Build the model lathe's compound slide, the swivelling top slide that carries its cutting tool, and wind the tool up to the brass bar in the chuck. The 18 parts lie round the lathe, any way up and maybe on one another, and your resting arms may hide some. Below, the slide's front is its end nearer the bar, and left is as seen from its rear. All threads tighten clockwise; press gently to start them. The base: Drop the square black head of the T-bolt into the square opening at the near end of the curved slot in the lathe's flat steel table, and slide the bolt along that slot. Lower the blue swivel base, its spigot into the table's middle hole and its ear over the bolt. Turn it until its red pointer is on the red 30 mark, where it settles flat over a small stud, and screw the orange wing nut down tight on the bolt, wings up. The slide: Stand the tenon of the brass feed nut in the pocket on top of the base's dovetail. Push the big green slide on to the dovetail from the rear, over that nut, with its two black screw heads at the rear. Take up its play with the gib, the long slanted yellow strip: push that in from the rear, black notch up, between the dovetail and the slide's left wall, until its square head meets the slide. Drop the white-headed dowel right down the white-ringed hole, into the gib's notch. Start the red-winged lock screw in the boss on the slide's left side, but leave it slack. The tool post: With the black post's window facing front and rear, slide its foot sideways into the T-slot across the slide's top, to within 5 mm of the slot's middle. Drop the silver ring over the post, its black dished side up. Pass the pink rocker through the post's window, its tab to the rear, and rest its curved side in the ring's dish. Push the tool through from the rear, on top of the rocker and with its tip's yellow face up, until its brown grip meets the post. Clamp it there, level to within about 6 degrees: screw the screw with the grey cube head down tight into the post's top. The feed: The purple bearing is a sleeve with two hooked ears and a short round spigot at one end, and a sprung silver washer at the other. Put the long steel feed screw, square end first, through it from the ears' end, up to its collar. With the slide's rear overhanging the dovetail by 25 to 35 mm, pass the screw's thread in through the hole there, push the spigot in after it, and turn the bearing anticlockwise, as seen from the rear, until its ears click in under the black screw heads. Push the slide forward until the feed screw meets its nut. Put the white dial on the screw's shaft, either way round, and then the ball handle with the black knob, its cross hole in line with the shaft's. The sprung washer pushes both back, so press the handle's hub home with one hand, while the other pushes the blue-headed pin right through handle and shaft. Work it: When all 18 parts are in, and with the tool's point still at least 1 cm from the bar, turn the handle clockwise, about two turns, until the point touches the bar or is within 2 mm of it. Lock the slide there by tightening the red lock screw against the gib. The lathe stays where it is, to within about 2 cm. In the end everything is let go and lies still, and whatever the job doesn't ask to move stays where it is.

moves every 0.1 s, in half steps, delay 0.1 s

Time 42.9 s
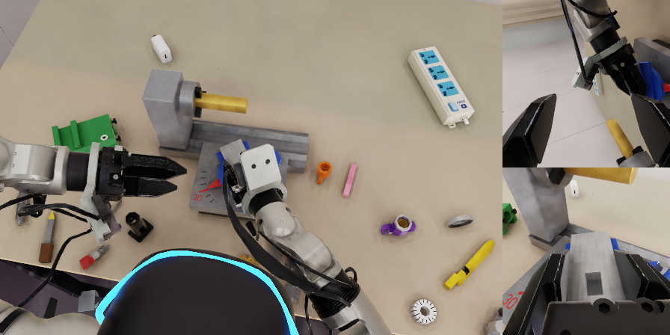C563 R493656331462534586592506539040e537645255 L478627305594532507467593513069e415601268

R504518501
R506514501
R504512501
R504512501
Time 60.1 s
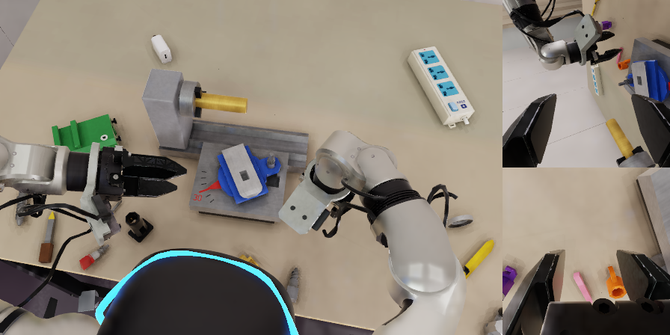C563 R529667312501600501425500566047e544610271 L478627305594532507467593513069e415601268

hold
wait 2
R499500506505522505500
R500498510509546510500
R499500513510564516500
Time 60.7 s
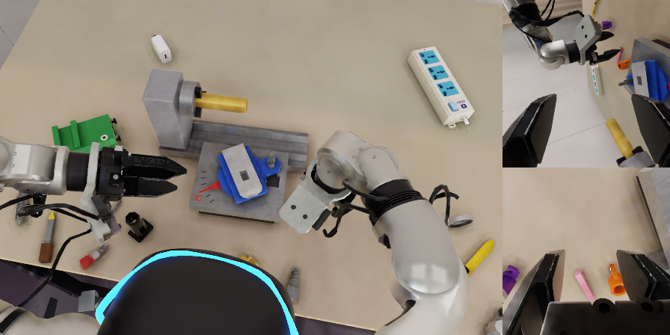C563 R531666313501600505433497574047e545610270 L478627305594532507467593513069e415601268

R493502512509570520500
R491502514511574520500
R493500514511574520500
R495500514511574520500
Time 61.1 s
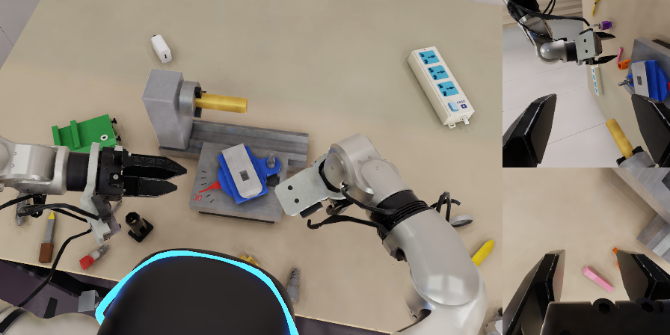C563 R530666315495599512464487592047e548610268 L478627305594532507467593513069e415601268

R497500513511574520500
R497500513511576520500
R499498513511576520500
R501498512511576520500
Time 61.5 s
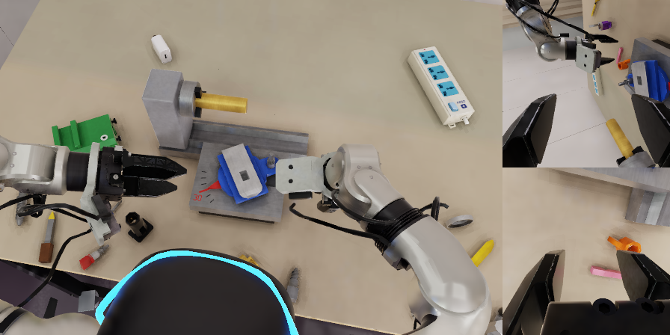C563 R530666318492597522509478597047e550612267 L478627305594532507467593513069e415601268

R499498513511574520500
R499498513511574520500
R501498512510574518500
R501498512510574518500
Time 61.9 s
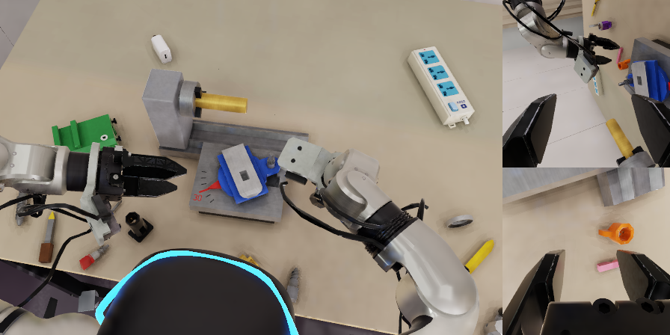C563 R530665321494594533552475582047e548616267 L478627305594532507467593513069e415601268

R503498512510574518500
R507496513513576520500
R509494512512576518500
R511494512510576518500
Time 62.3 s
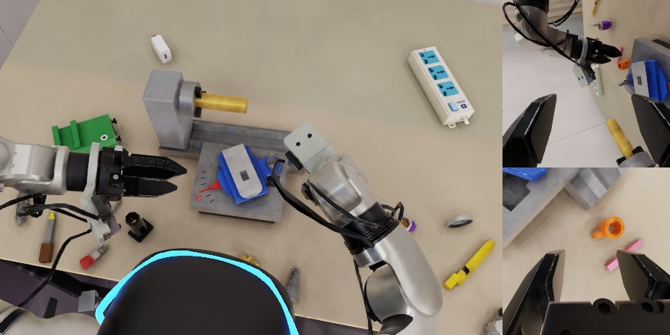C563 R529665324500591541583477550047e543623269 L478627305594532507467593513069e415601268

R515494511510576518500
R510500508509574520500
R498502507509570522500
R504500509511572520500
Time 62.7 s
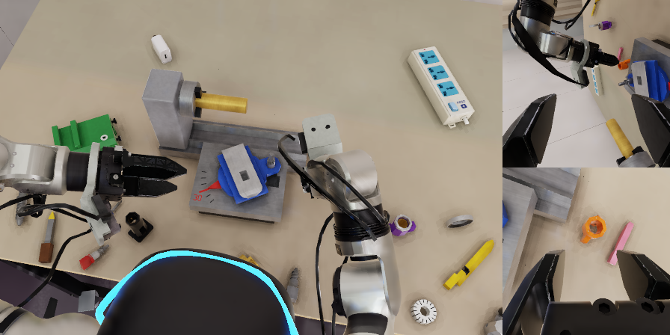C563 R531664327512588545598484507047e534628270 L478627305594532507467593513069e415601268

R513498509510574518500
R514500509511568514500
R518500508509560510500
R514496507507536504500e491504498
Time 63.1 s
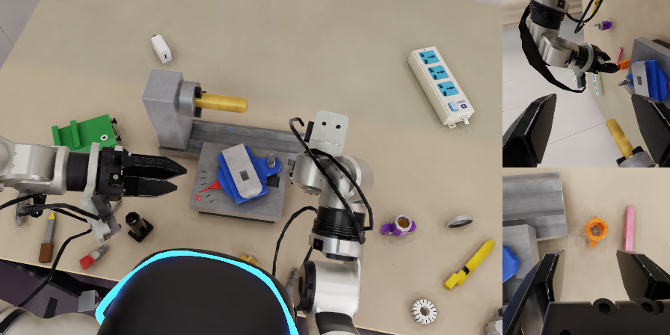C563 R530664328518588544594497467047e524632271 L478627305594532507467593513069e415601268

R509498502504518499500
R499494504
R492498502
R494498501
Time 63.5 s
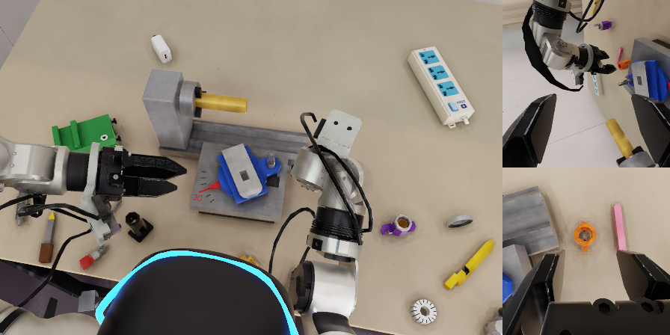C563 R533664328523588542589499454047e523632270 L478627305594532507467593513069e415601268

R494498501
R497496503
R496498501
hold
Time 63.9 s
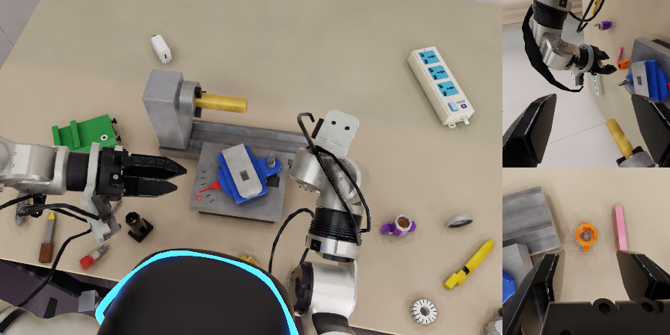C563 R532664329524587543589498455047e523632270 L478627305594532507467593513069e415601268

hold
hold
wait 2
R505524511499496502500
R509546522497494505500
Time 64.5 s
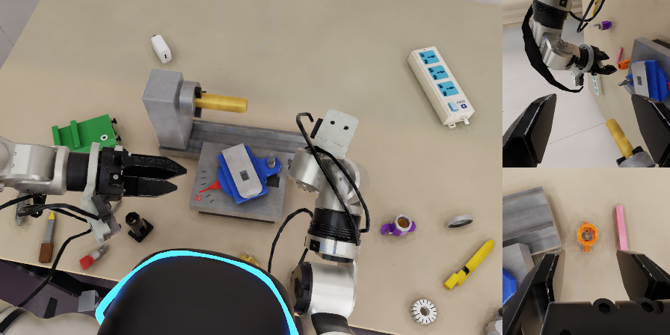C563 R532664329523587544590498456047e524632270 L478627305594532507467593513069e415601268

R514552523496494501500
R511540522
R509532519
R513530520
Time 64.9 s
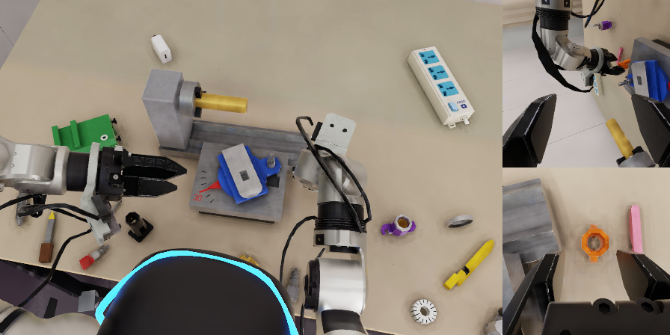C563 R532673333519588543591500459047e527629272 L478627305594532507467593513069e415601268

R513518513
R512508505
R504502501500500500460
R502498501500500500460
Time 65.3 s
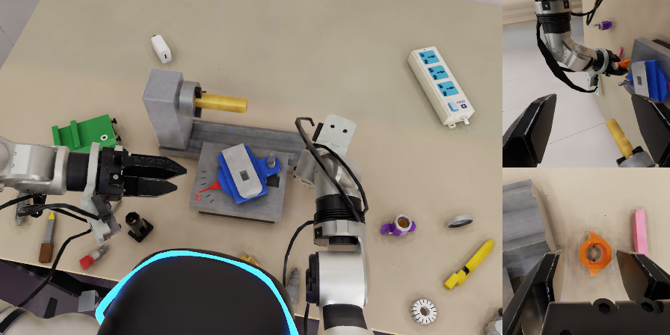C563 R533676334520588543591500458034e527627273 L478627305594532507467593513069e415601268

R504498501500500498467
R504498501500500498476
R504498501500500498476
R502498501500500500476
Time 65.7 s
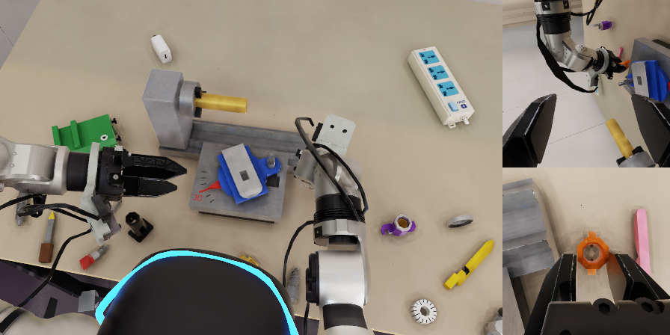C563 R534676334520588543591500459025e527626273 L478627305594532507467593513069e415601268

hold
hold
R502480501
R500462502
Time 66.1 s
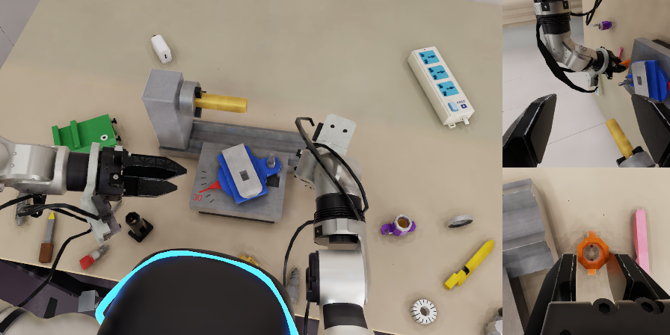C563 R534676334520588542591499459025e527626273 L478627305594532507467593513069e415601268

R499452502
R493452504
R494468501
R494484501
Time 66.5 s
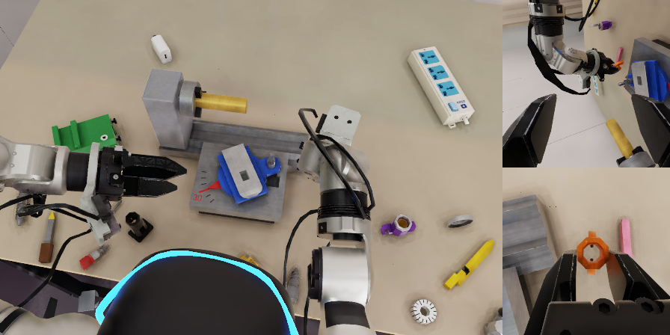C563 R535668334522588542591497459025e527625273 L478627305594532507467593513069e415601268

R494494501
R496496501
R496496501
R494496501
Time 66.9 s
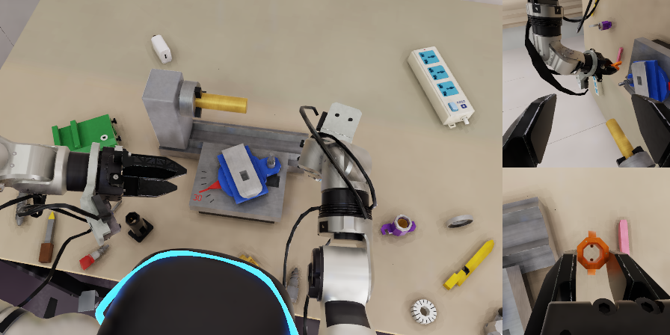C563 R535668334521588542591498459025e528625274 L478627305594532507467593513069e415601268

R496498501
hold
hold
hold
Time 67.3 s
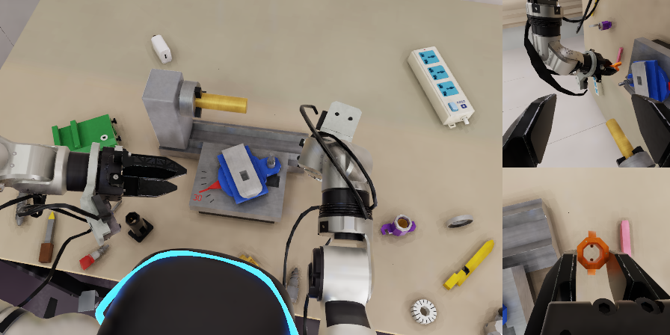C563 R534667334521588543591498459025e528625273 L478627305594532507467593513069e415602268

hold
R480490486505490521490 L503506495479500491484
R462478470510480543490 L508510490459500483484
R446462462516472560490 L509514487440498473491
R441452459520468567490 L509512486434496473500
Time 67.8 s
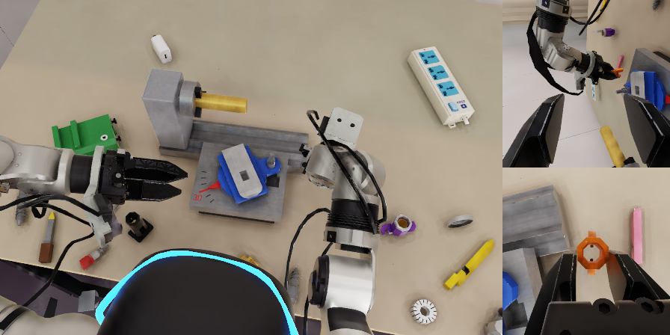C563 R530666331504589546593514465025e529630271 L479629304596528502472596500054e416604270

R438452455521466571490 L509514486431496471500
R435454452519466572490 L509512486431498469500
R431452453520466573490 L509514486431498469500
R423450453520464575490 L507512488431498471500
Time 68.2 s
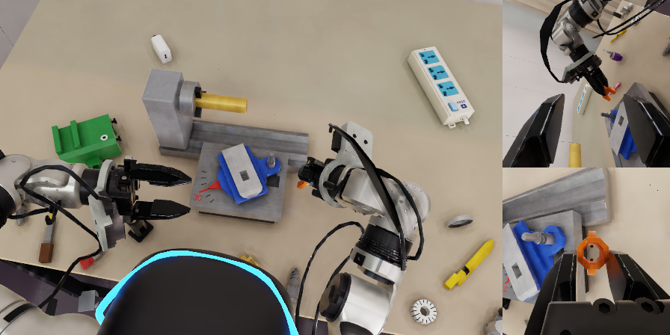C563 R520658323457574552581557486025e535637265 L481631300600508495491590457054e417610274

R427452452520466575490 L507512488429498472500
R431450451520468575490 L507514488429498472500
R435452450520470573490 L507516488429496472500
R438452449520472573490 L507516488429496472500
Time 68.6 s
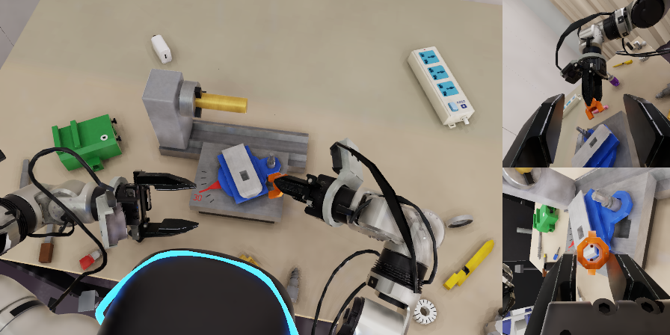C563 R509651315425545548554584505025e539641259 L483633298600492496503569428054e419615276

R443458450517474572490 L507514488438498474500e503536495
R447458449517476572490 L506512490445498478500e500534492
R447460451515476572490e495526462 L501504496468498485500
R450462452515478572490e496524464 L502496500486500493500
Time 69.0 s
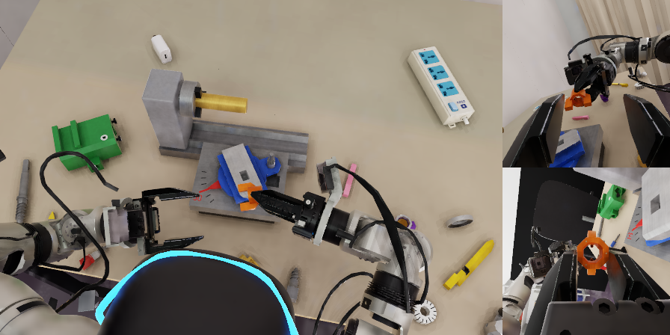C563 R498641306407497536505597522025e537646253 L484635297597477504513537408054e420621276

R452466456513480565490
R458468461512482559490 L501502496
R476482477508490535490 L501502496
R491496490502496516490 L501502496
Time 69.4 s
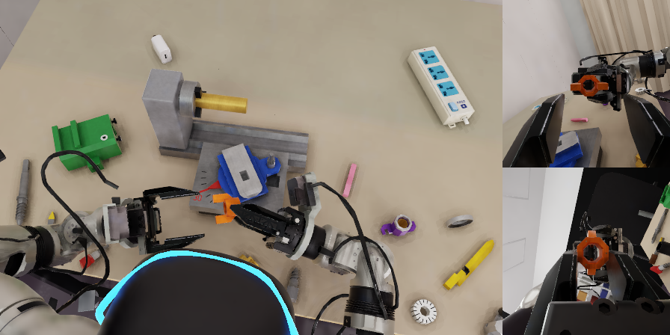C563 R491635299410465524472592528025e536649249 L484635297597476505513536407054e420621276

R500506498 L501500496
R501506498
R502506500
R502506500
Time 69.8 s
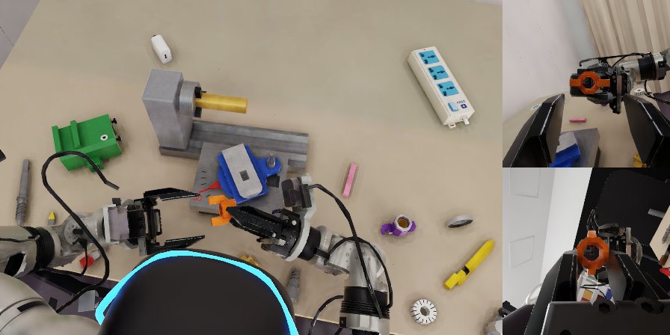C563 R490635299410462523469591529025e535649249 L484635296597476504513535407054e420621276

hold
hold
hold
hold
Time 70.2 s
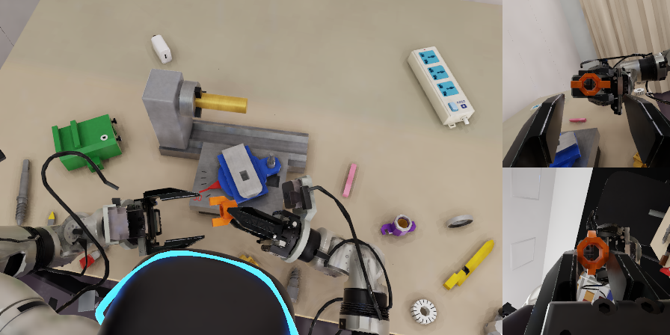C563 R490635299411461524468591528025e535649248 L484635296597476504513535407054e420621276

hold
L515496503500498500500
L526492504500496500500
L532488503502496500500
L525490502
L521492501
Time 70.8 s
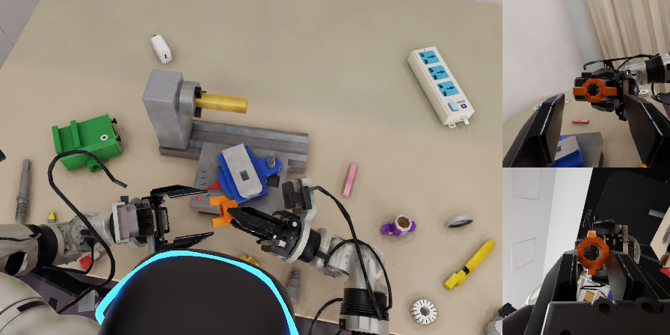C563 R490636299411461524468591528025e535649248 L488634297597476507515535407054e420621276

L518494500500498498500
L518494500
L518494500
L518496500
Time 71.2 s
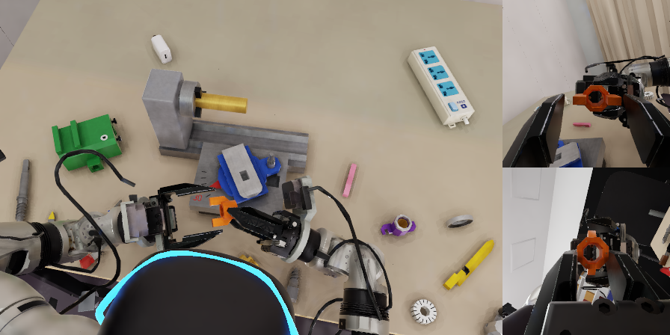C563 R490636299411461524468591528025e535649248 L490633298597476509517534408054e420621277

L518492500
L512494499
L508496498
L504498499
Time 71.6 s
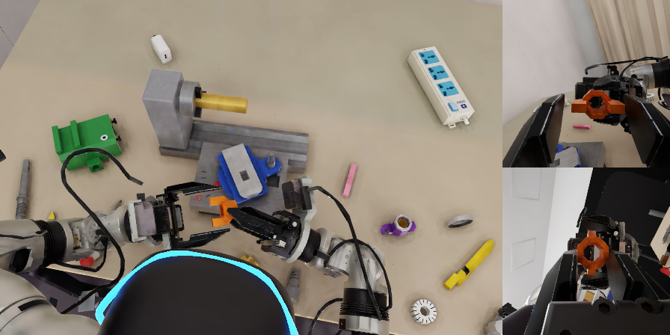C563 R490636299411461524468591528025e535649248 L493633298597476509517534408054e421621277

L503496497
L503496497
L502496500
hold
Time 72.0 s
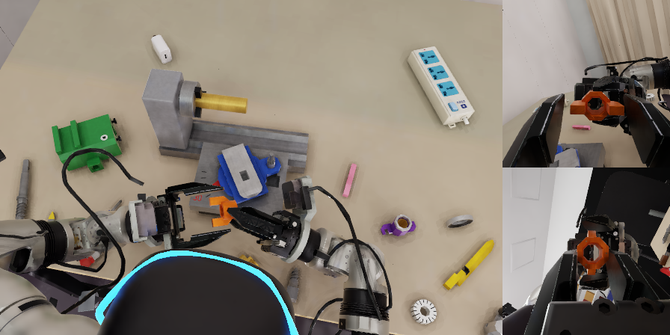C563 R490636299411461524468591528025e535649248 L493633298597476509517534408054e421621277

hold
L500500500502500500460
L500500500500500500460
L500498500500500500460
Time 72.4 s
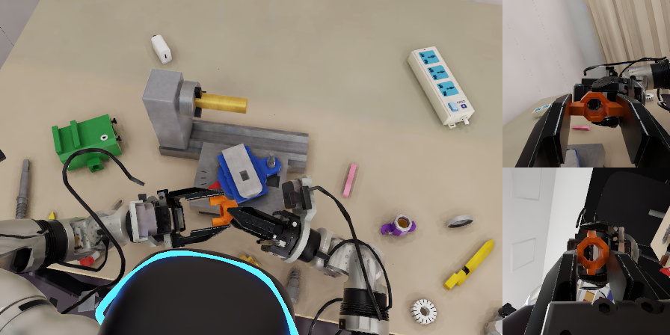C563 R490636299411461524468591528025e535649248 L493633298597476508516535408040e421621277

L500498500500500500461
L500500500500500500461
L500500500500500500461
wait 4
R500500500500500500514
R500500500500500500512
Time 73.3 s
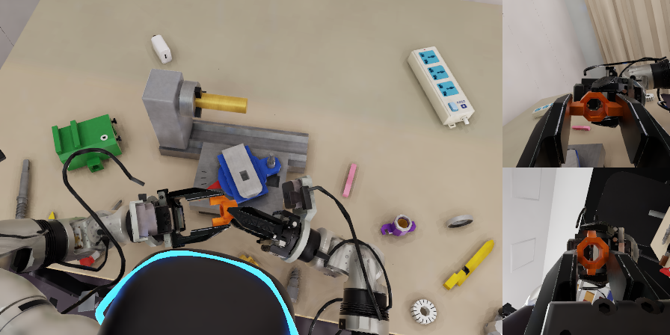C563 R490635299411461524468590528025e535649248 L493633298597476508516535408040e421621277

R500500500500500500510
hold
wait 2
R518508496
R531514491
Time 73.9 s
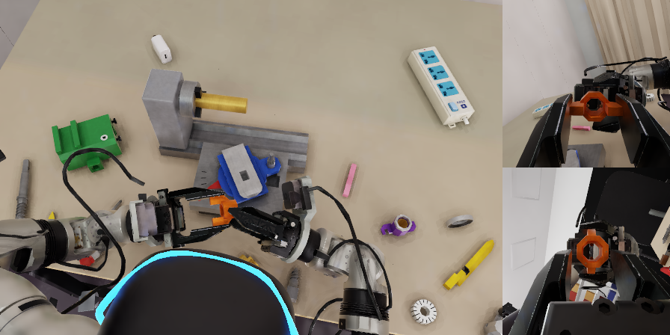C563 R490636298411461524467590528035e536649248 L493633298597476508516535408040e421621277

R536520489
R525512492
R521512495
R519510495
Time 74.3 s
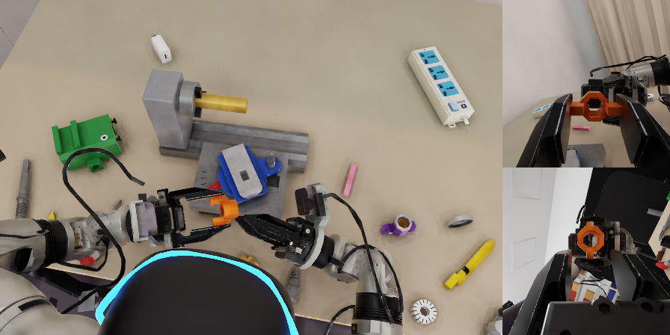C563 R496638297411461523467590528035e539648247 L493633298597476508516535408040e421621277

R519512495
R518508496
R518508496
R518508498
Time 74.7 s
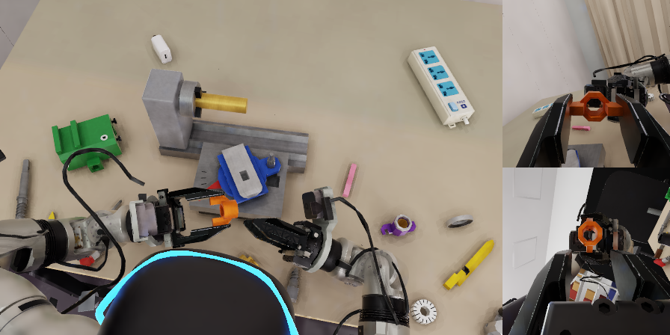C563 R499639296411461523467590527035e541648246 L493633298597476508516535408040e421621277

R516510498
R512508499
R506504501
hold
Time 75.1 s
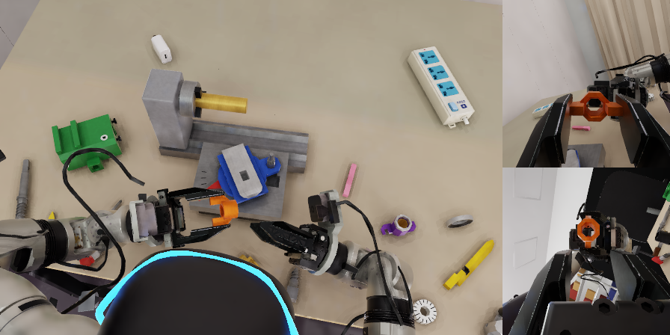C563 R501641295411461523467590527035e543647246 L493633298597476508516535408040e421621277

hold
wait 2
L521474520522494505490
L543450541545488508490
L563428557565482513490
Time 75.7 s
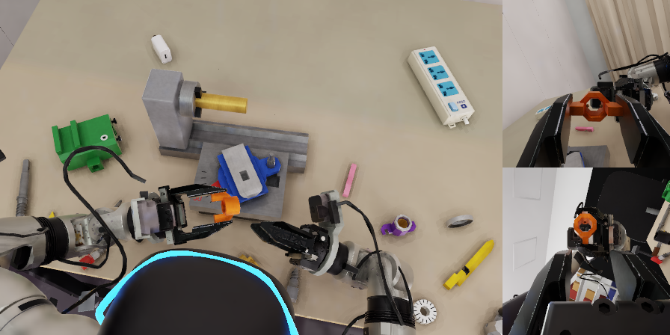C563 R501641295411461524467591527035e543647246 L495630300597476508517541410040e422620278

L569422564571480514490
L565412575573474513490
L561406582571468512490
L539396595561458506490
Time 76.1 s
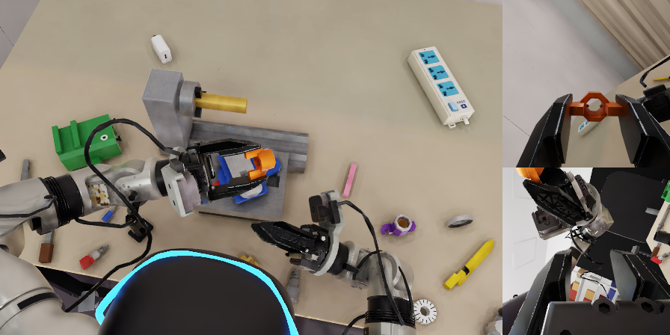C563 R501641295411461524467591527035e543647246 L507617310598481509520575438040e427614284

L522388600551454500490
L496384604535448492490e517478512
L478380604525444484490e514482507
L458376600513442476490
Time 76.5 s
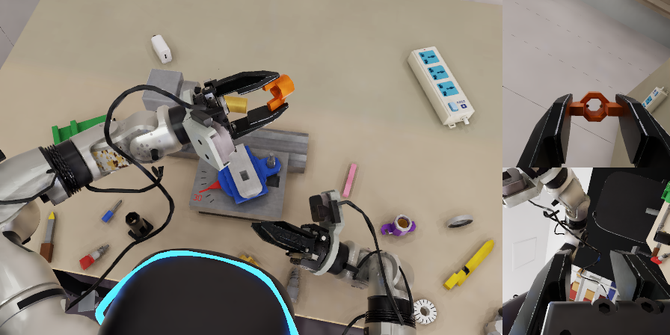C563 R501641296411461524468591527035e543647246 L511600326593477528531589467040e431608288

L448374599508442471490
L439380599498440466490
L434386602493438463490
L433424596477440462490
